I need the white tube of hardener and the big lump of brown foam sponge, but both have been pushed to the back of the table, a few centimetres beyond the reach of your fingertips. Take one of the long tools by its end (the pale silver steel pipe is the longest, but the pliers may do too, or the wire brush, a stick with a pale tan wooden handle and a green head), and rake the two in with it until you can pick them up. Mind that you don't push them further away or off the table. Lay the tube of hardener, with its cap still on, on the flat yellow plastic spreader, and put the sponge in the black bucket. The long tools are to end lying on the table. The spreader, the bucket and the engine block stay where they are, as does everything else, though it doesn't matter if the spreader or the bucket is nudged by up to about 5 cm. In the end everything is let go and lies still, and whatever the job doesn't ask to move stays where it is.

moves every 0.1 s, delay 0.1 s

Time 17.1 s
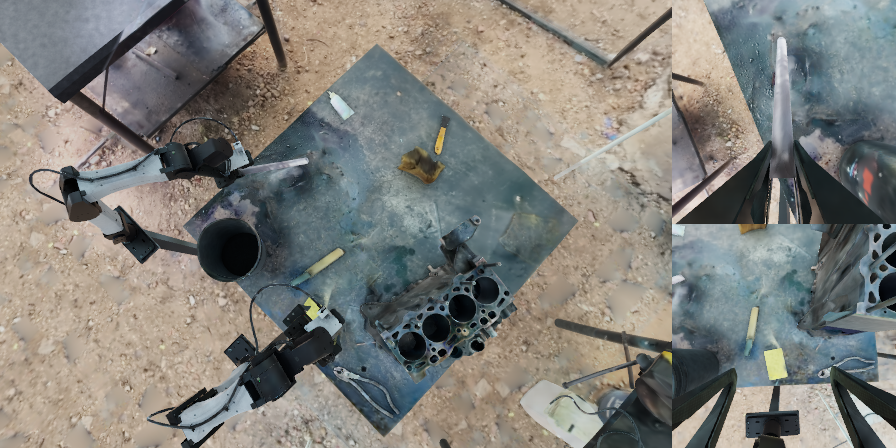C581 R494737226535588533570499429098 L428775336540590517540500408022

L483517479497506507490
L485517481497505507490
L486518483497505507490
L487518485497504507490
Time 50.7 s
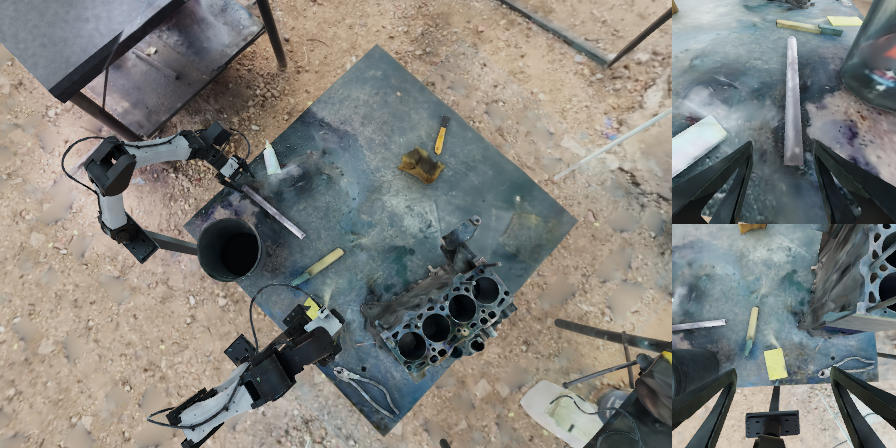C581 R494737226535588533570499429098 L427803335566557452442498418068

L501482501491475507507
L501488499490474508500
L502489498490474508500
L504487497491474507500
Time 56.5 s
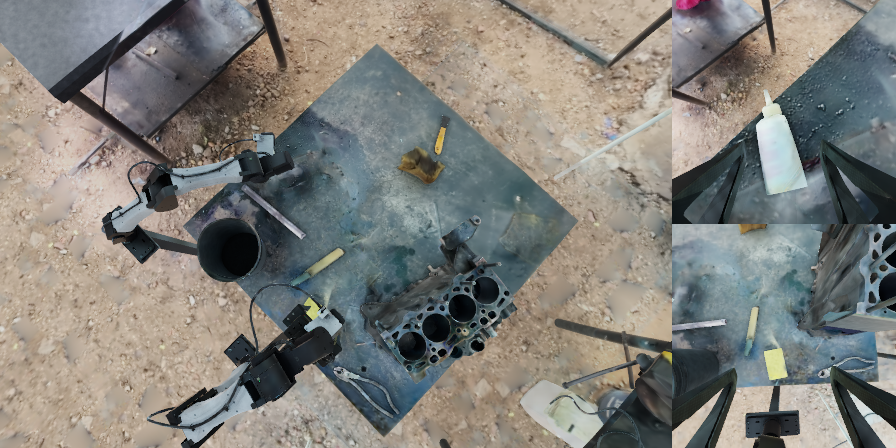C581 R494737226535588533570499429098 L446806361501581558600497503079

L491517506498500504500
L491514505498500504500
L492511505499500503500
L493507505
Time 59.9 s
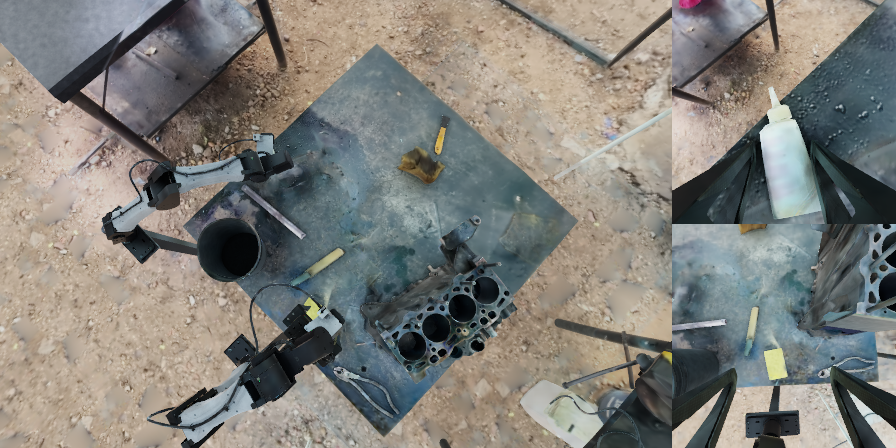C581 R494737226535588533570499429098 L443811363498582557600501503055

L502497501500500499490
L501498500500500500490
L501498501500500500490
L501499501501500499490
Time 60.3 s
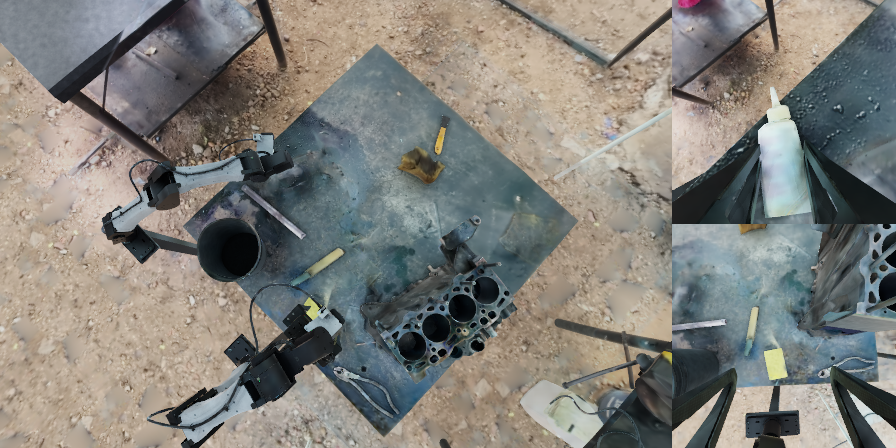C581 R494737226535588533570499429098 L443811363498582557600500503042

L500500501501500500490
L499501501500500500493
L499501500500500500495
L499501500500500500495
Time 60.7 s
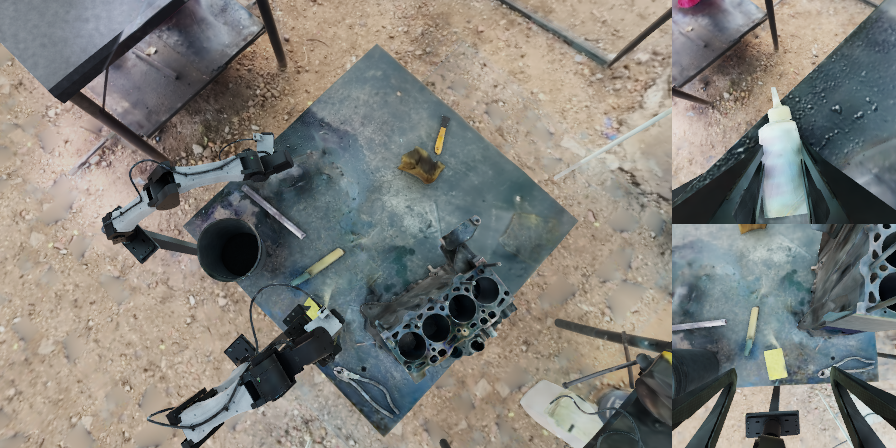C581 R494737226535588533570499429098 L444811363498582557600500503038

L500494499500500501505
L500486497
L508471492501502500500
L515461488501505498500
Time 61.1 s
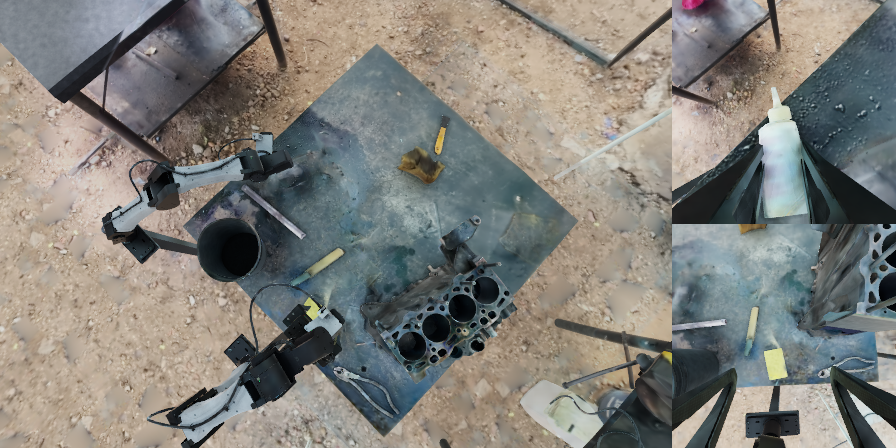C581 R494737226535588533570499429098 L442807362496583556600503503038

L525467479502512497500
L530478470501518498500
L531488465501523500500
L530491465500525500500
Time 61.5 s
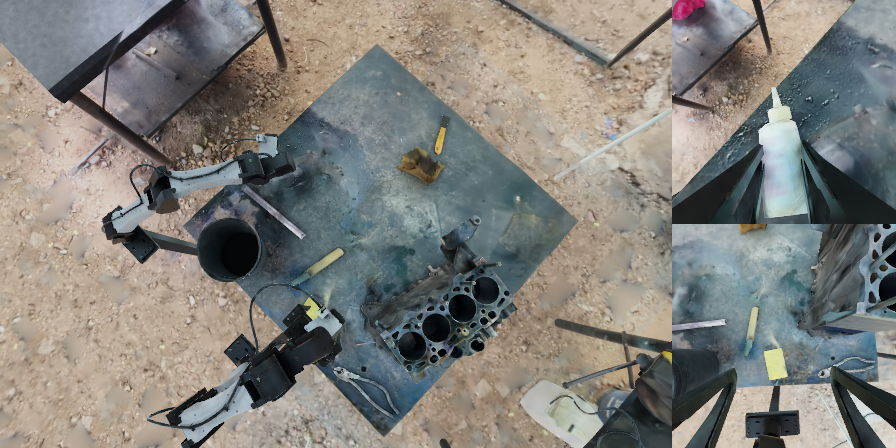C581 R494737226535588533570499429098 L450801356504582557600500492038

L526493466500525501500
L524496467500526502500
L523499468500525503500
L520499469500523503500
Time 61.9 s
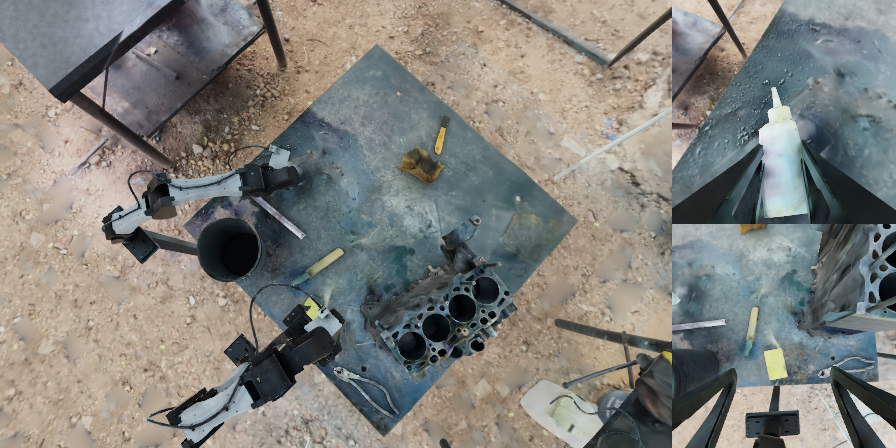C581 R494737226535588533570499429098 L459800347520581555595498468038

L516498474500520502500
L513498478499517502500
L510497482499514502500
L510495485500512501500
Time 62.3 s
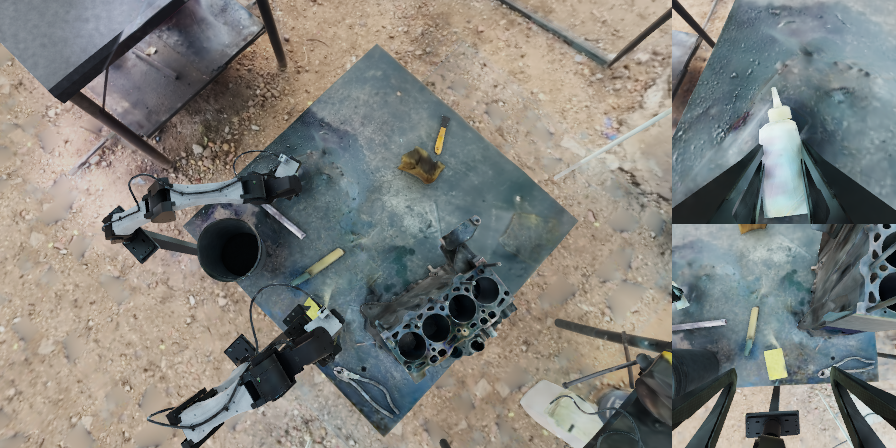C581 R494737226535588533570499429098 L465802340528582550587500452038

L510494485500510500500
L510495486500509499500
L510495487500508499500
L509496488500508499500
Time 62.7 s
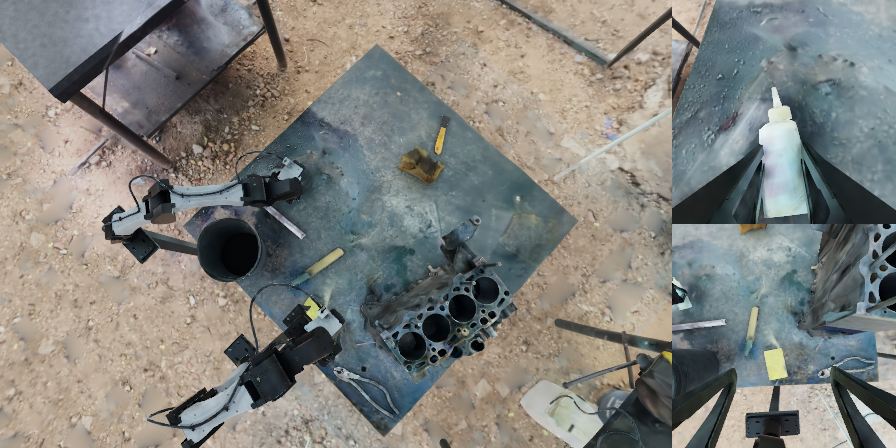C581 R494737226535588533570499429098 L467802337531582548583500444038

L508496488500508500500
L507497490499507500500
L505497491499505500500
L504497493499503499500
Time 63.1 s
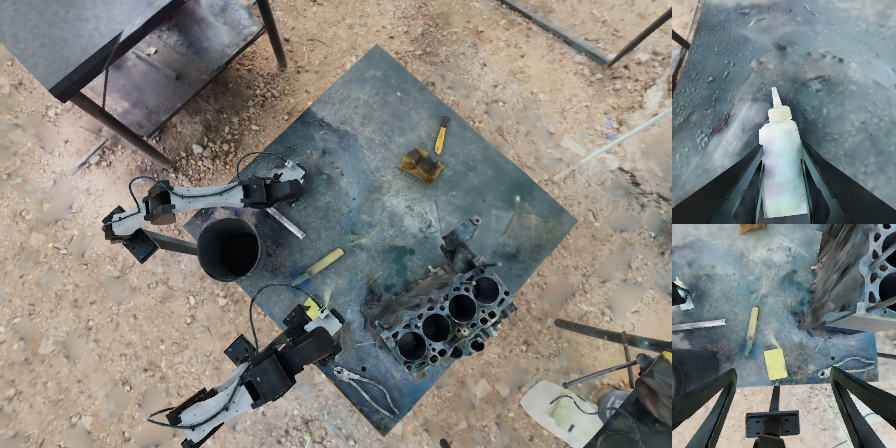C581 R494737226535588533570499429098 L468801335534582546580501440038

L504496494
L504496494
L504496494
L503496495
L503496497
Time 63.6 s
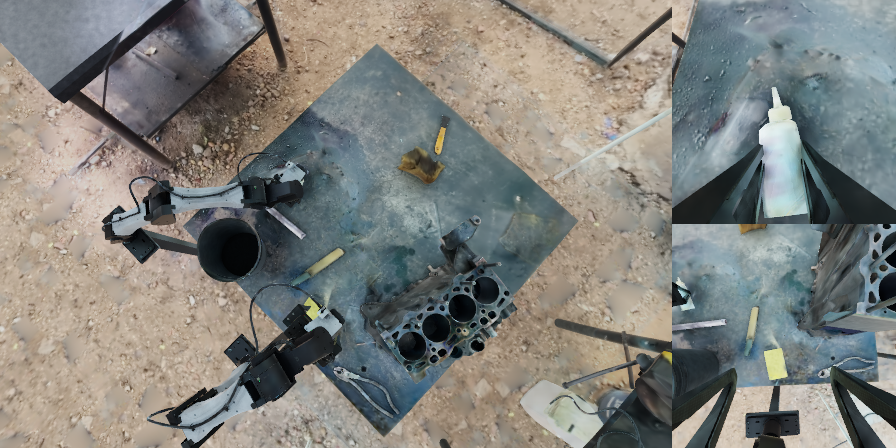C581 R494737226535588533570499429098 L469802334534582545579500439038

L502496499
L501496501
L501496501
L501496501
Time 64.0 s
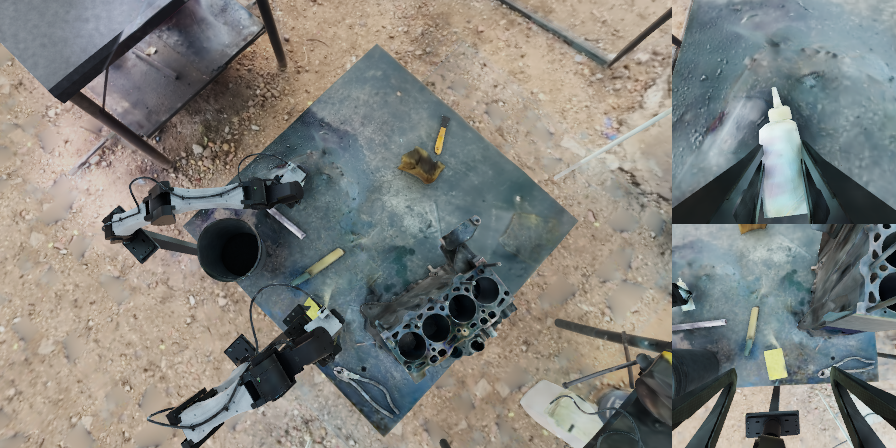C581 R494737226535588533570499429098 L469802333535582544579500438038

L500497501
L501497501
L500497501
L500497501
L500497501
hold
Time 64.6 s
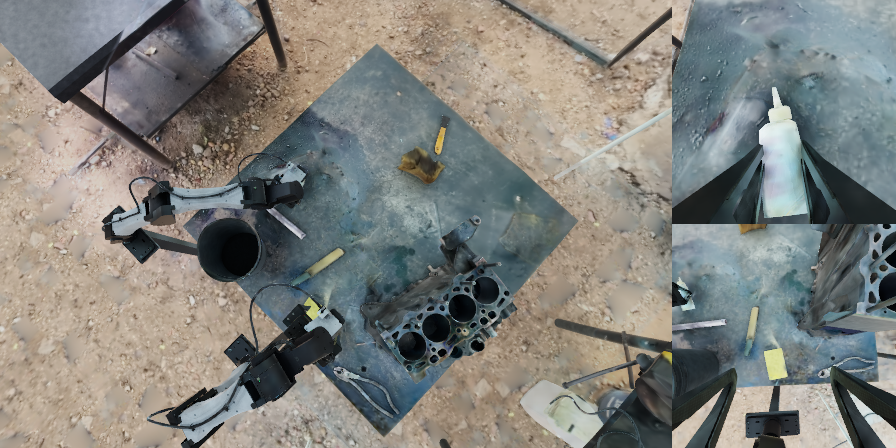C581 R494737226535588533570499429098 L469801333535582545579500438038

hold
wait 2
L500504500
L500507500
L499515500
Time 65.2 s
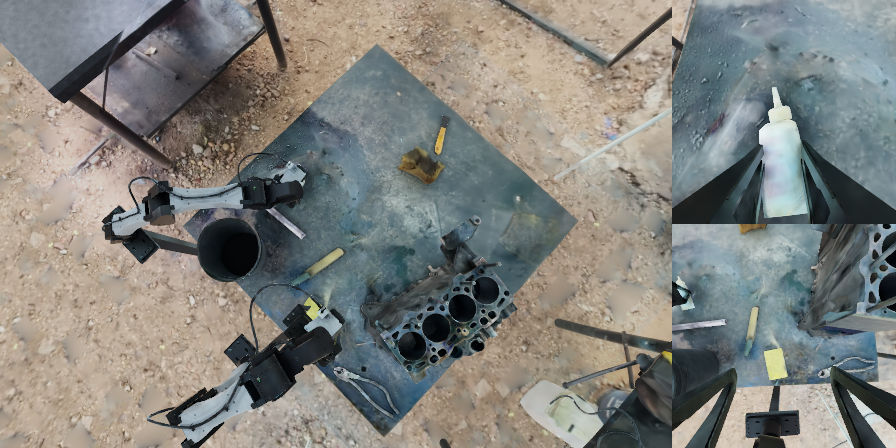C581 R494737226535588533570499429098 L470800333536582545579499438038

L497522500
L494525499500500504500
L492527499499500505500
L493527499499500505500
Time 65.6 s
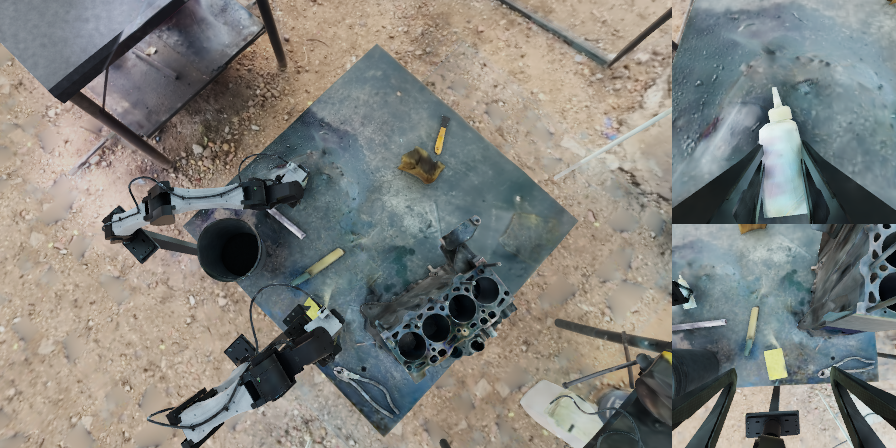C581 R494737226535588533570499429098 L472801333539580545579497438038

L492529499499500505500
L492531499499500505500
L490531499499500506500
L490530499499500506500
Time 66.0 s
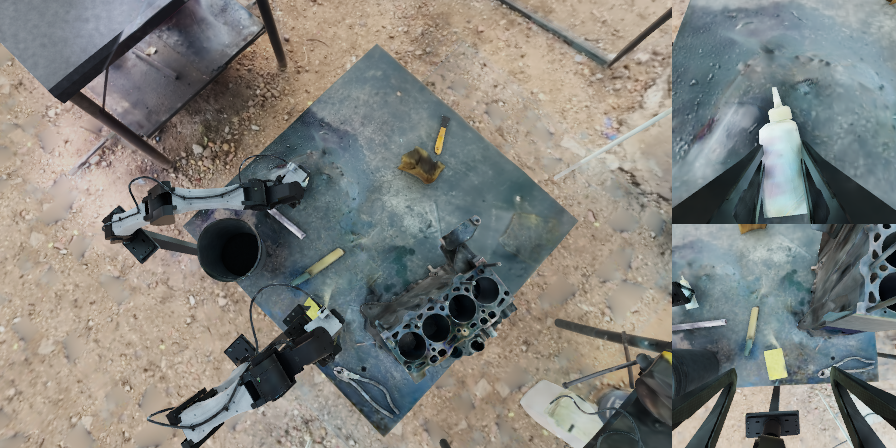C581 R494737226535588533570499429098 L472803333540580545578496438038

L491531499499500506500
L491530499499500506500
L491528499499500506500
L490528499499500507500
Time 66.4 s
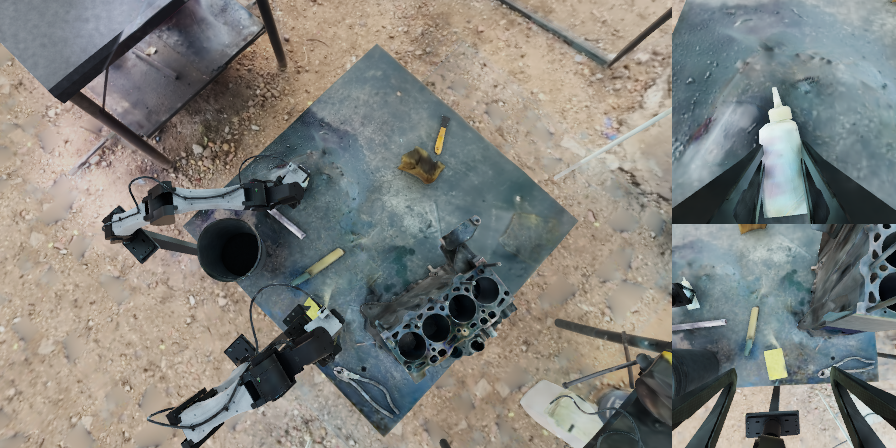C581 R494737226535588533570499429098 L472804334540579545578495438038

L491528498499500507500
L491527498499500507500
L491526499499500506500
L492525499499500506500
L494521499500500505500
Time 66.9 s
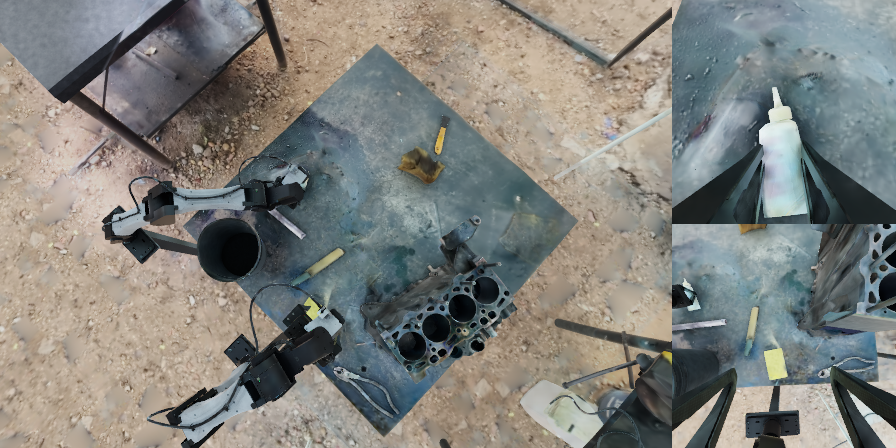C581 R494737226535588533570499429098 L470808333538581545579497438038

L497513499
L499503500
hold
hold
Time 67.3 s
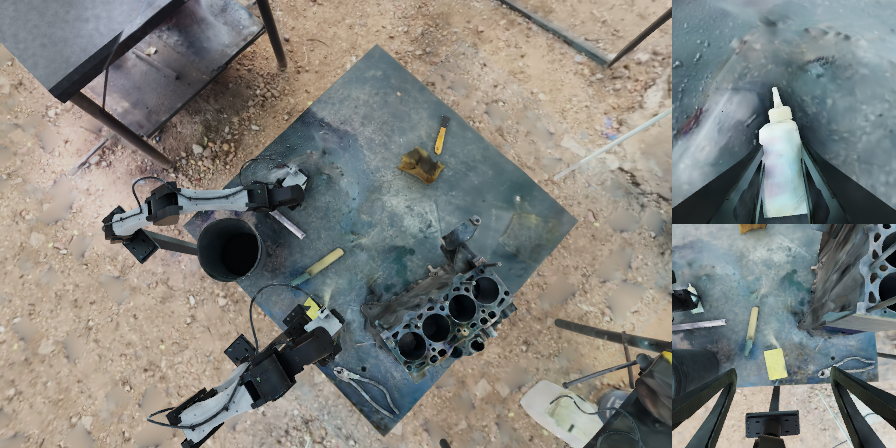C581 R494737226535588533570499429098 L470811333536582545579499438038

L500499500500500500537
L500499500500500500537
L500499500500500500519
hold
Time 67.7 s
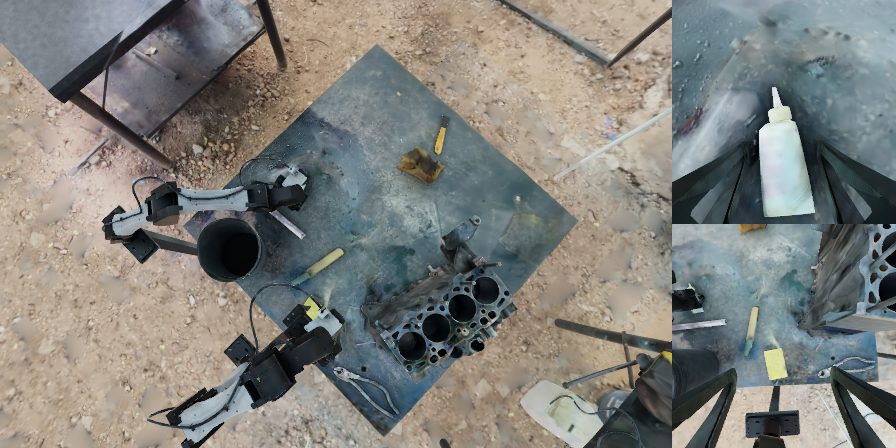C581 R494737226535588533570499429098 L470811333536582545579499438073

hold
hold
R497506507502495500460 L500490500
R495513515503490500460 L499481499
R491520522504484501477 L500465499
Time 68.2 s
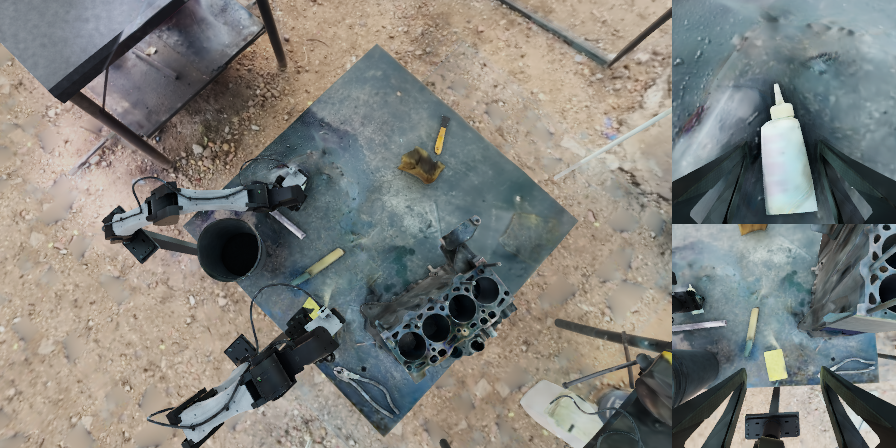C581 R495739228535587535571499430059 L468811333533583544579501438074

R486522526505480501495 L501451499500500497500
R485517524506481501500 L504446499501500494500
R484516523506481501500 L499438502501501491500
R484515523506481500500 L490433504501501490500
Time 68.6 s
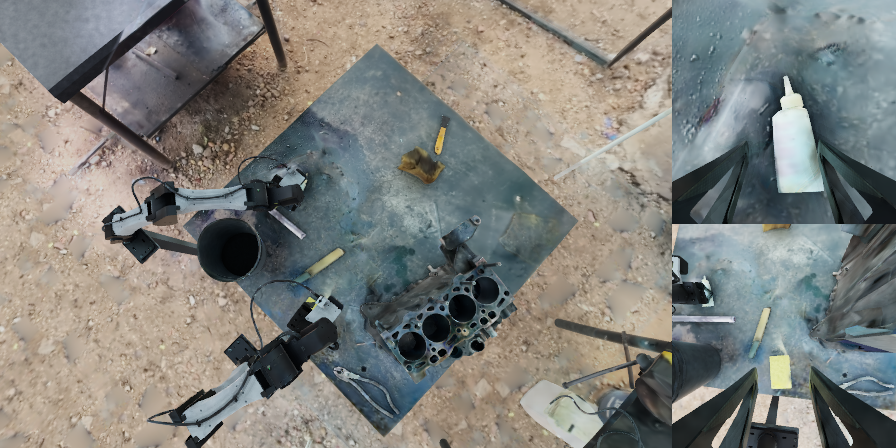C581 R494745234528586542581503441055 L465808332529585544578505438074

R484516524506481500500 L480432505501501492500
R483517524506480501500 L474441506500502493500
R483517524507480501500 L468453509499501494500
R483518525507480501500 L464461512499501495500
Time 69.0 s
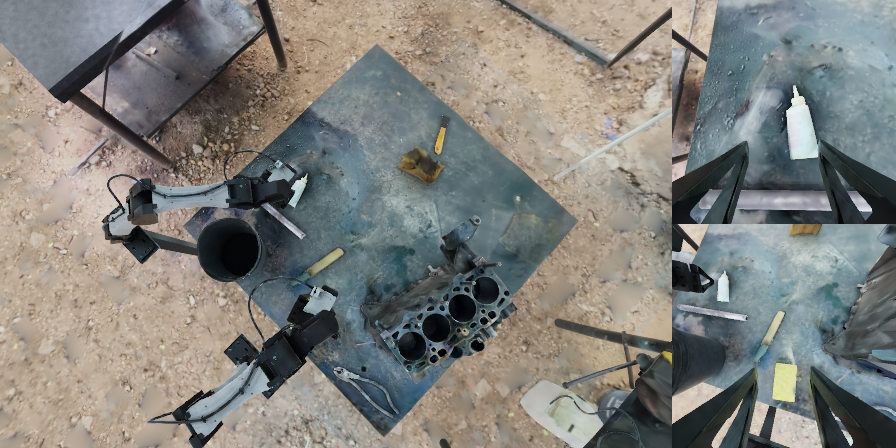C581 R491751241520584551589505456055 L458794332532584544577503437074

R486512518505485501500 L476468509499501495500
R486513518504485501500 L477466508499502495500
R487516521505484501500 L474466507499502495500
R486522524505481502500 L466463508499502495500
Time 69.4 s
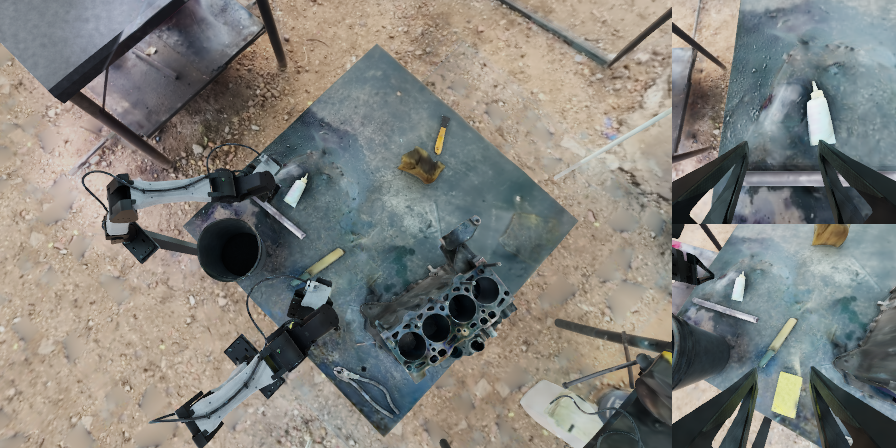C581 R488755248513580559595506471055 L447788335531585543577504436074

R488519517503485503500 L477466507499502494500
R487518517503485503500 L477465507500502494500
R486517520504483502500 L473468506499502495500
R485522524505481502500 L465467508499502496500
